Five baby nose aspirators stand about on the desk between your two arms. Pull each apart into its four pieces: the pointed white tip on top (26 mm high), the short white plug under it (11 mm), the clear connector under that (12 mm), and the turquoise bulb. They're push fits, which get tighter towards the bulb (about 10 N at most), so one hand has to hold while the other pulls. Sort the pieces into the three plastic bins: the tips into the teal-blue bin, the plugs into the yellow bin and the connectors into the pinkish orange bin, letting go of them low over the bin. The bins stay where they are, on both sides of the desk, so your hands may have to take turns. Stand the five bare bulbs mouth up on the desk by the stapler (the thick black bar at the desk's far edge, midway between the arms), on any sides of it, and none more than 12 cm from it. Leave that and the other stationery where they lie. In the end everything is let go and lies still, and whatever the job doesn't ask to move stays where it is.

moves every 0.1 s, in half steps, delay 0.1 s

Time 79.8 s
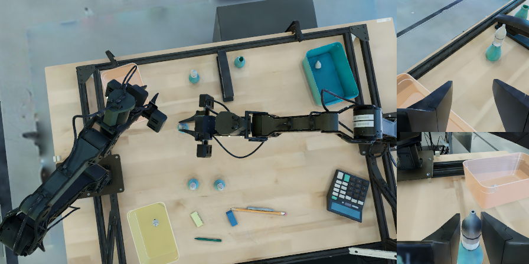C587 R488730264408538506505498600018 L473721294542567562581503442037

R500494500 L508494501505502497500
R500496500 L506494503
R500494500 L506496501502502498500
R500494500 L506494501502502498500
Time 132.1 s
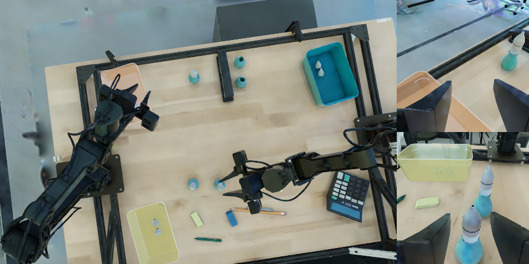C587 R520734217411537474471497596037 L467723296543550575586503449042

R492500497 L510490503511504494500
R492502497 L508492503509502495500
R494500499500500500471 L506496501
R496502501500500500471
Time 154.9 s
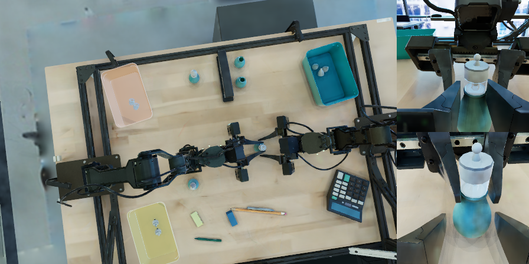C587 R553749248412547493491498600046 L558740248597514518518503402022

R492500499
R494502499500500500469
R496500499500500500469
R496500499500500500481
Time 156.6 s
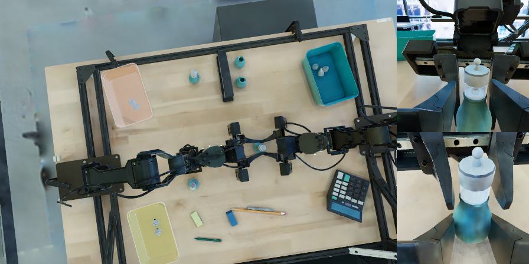C587 R552749247412547493491498600028 L558738248597514518518503402031

L498480498
L498482502
L498486500
L500492500500500500478
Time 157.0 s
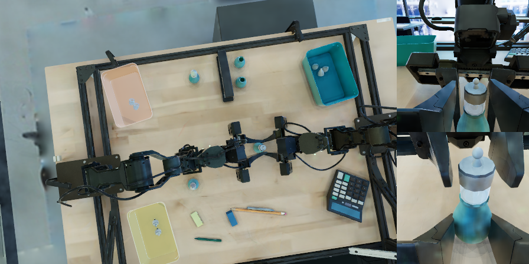C587 R552749247412547493491498600028 L558734248597514518518503402031

L500498502500498500478
L500498500500500500487
L498500500500500500490
L500500500500500500490
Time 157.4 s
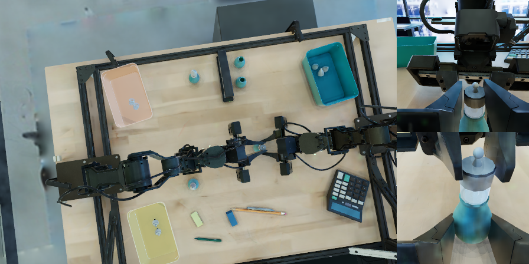C587 R552749247412547493491498600028 L558733248597514518518503402019

L500502500500500502490
L500490500
L500482500
L500476500
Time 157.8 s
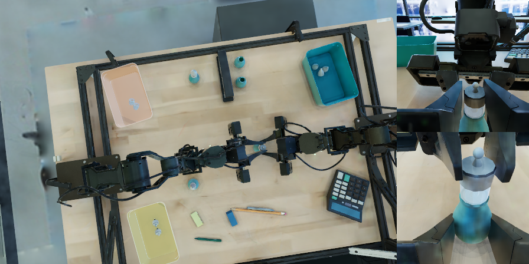C587 R552749247412546493491498600028 L558732248597516518518503402019

L498472500
L498470502
L498474500
L500488500
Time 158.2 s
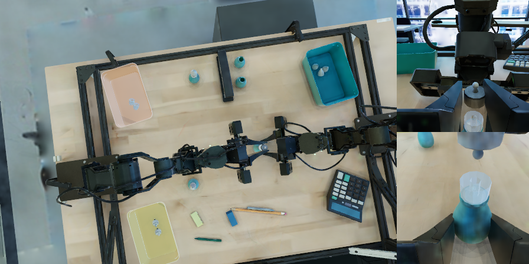C587 R552749247412547493491498600028 L558726248597514518518503402019

hold
hold
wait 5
L488502488499506504490
L476502474499512508490
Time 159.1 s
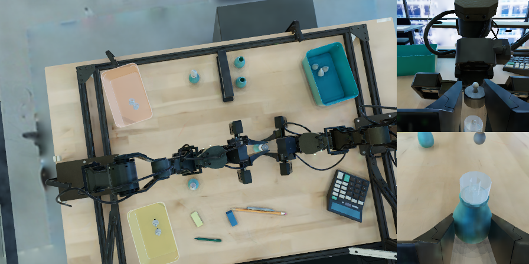C587 R552749247412547493491498600028 L556726247597516516516503401019

L462504458500518514490
L453504449500524516490
L450508444499526518490
L450506444501526518490
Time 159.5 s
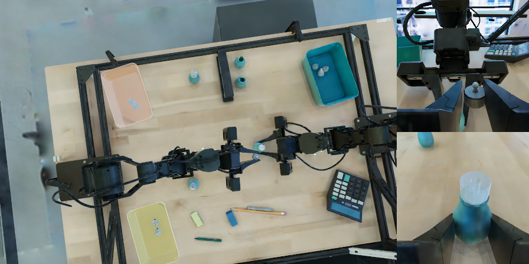C587 R552749247412547493491498600028 L548727238597525502501503400019

L451504446501524518490
L451504448502524516490
L449506446504526517490
L449504446504526517490
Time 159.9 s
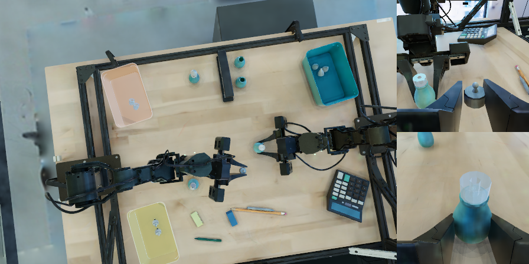C587 R552749247412547493491498600028 L537728227592537486484503401019

L449504446504526517490
L449504446506524517490
L449504448508526517490
L447504448506526517490
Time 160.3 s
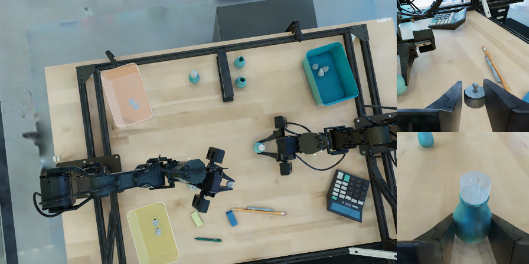C587 R552749247412547493491498600028 L526728216583548472466503406019

L445504449506526517490
L445504447508526515490
L444504451508524515490
L444504453510524516490
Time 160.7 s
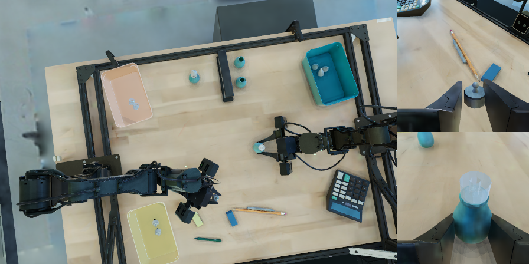C587 R552749247412547493491498600028 L514729206571558461450503414019

L444502453510526514490
L444502455510526514490
L444500453510526514490
L444502455512524514490
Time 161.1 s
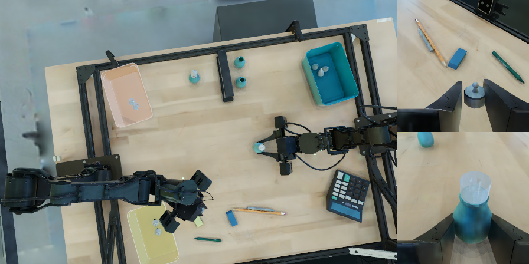C587 R552749247412547493491498600028 L502730197557568453435502424019

L442504457512524512490
L441502459512524512490
L441500459513526510490
L443500459513526510490
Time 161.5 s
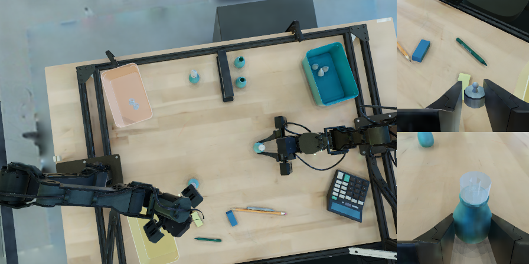C587 R552749248412547493491498600028 L489730188542576451422502437019

L441502459513524510490
L442502457515524510490
L444504457515524508490
L445502460515524508490
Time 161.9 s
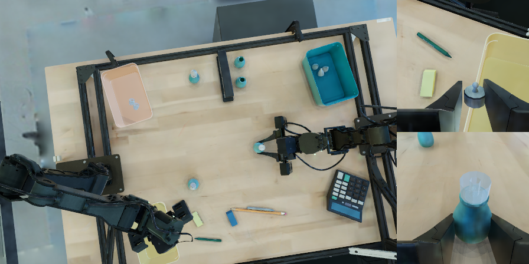C587 R552749248412547493491498600028 L477731180528583452412503453019

L451518460519522509490
L457532459523520509490
L475550466523514509490
L490558472521508509490
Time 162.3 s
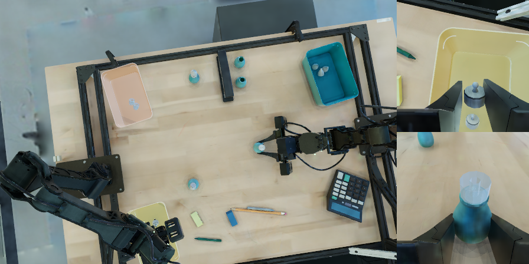C587 R552749248412547493491498600028 L468737173517591462406503466019

L498538486513502506490
L501530490510500503490
L505534491510500503490
L503526492508500503490
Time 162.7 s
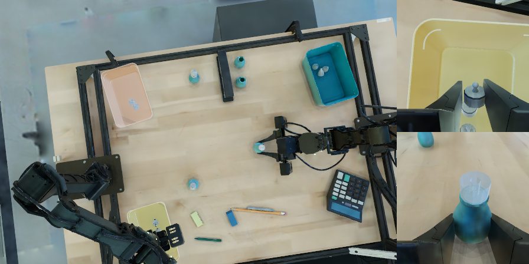C587 R552749247412547493491498600028 L467746171512595470405502467019

L503510496504500501515
L502504500500498500515
L499492504498498500511
L497482506496500499500
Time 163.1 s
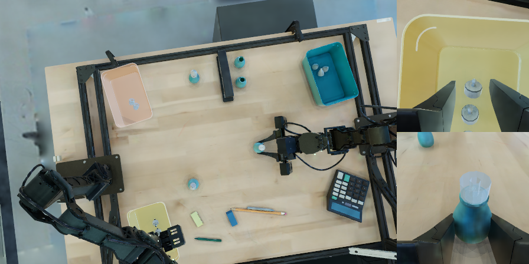C587 R552749247412547493491498600028 L468747171512595471406502467032

L495464509490500497500
L494452513489500494500
L497468508492500497500
L499490504
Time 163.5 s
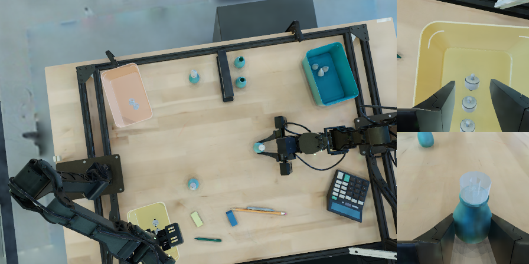C587 R552749247412547493491498600028 L467740173515593466406502466032

hold
hold
hold
L501484506492500497500
L502470510483498493500
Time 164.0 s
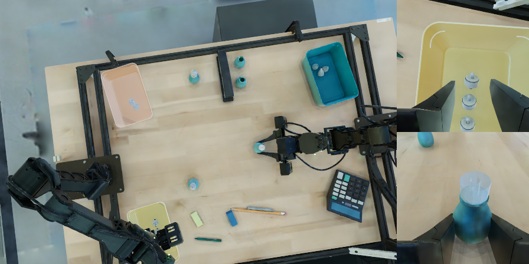C587 R552749247412547493491498600028 L467737173516591463406502466032

L521468525479488491500
L537474538481480491500
L548482543485476492500
L550490544487474494500
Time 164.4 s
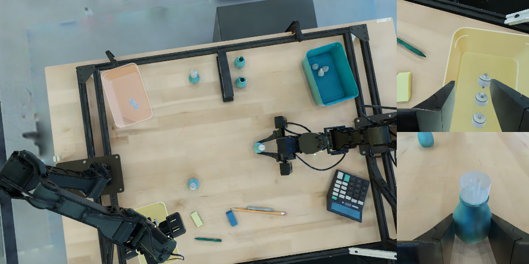C587 R552749247412547493491498600028 L474733179525586455411503455032

L552492544489474492500
L554494544489474492500
L554494544489474492500
L552494544491474493500
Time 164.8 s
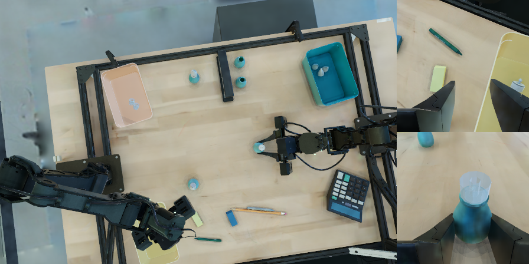C587 R552749247412547493491498600028 L486731187538580454421503439032

L552496546491474493500
L554496546491474491500
L554496546491472491505
L554496548491472491505
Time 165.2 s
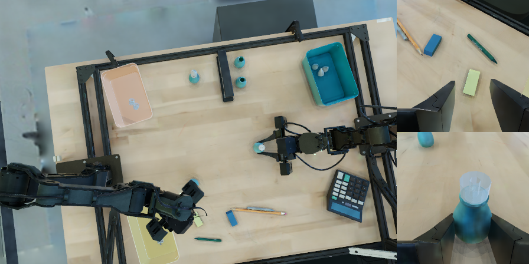C587 R552749247412547493491498600028 L497730196552575458434504425034

L550498548491474491500
L549500550494474489500
L549502550494472489500
L549504552493472491500
